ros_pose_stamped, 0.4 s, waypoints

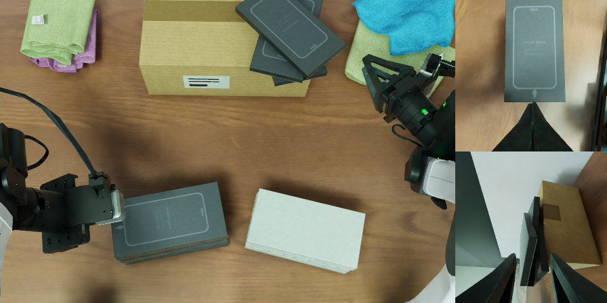R 462 -236 167, 83 55 -10, 3 -21 -98, 34. L 192 210 162, 9 -49 -86, -98 -17 0, 0. Camera 32 11 904, 35 0 -94, 0 -100 0
right_pose: {position: {x: 0.4622, y: -0.2361, z: 0.1674}, orientation: {x: -0.683, y: 0.286, z: -0.373, w: 0.559}}
right_gripper: {position: 0.0337}
left_pose: {position: {x: 0.1924, y: 0.2103, z: 0.1619}, orientation: {x: 0.740, y: -0.621, z: 0.201, w: 0.165}}
left_gripper: {position: 0.0000}

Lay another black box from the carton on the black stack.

right_pose: {position: {x: 0.5065, y: -0.2324, z: 0.1601}, orientation: {x: -0.630, y: 0.317, z: -0.323, w: 0.631}}
right_gripper: {position: 0.0380}
left_pose: {position: {x: 0.1909, y: 0.2010, z: 0.1602}, orientation: {x: 0.743, y: -0.614, z: 0.205, w: 0.170}}
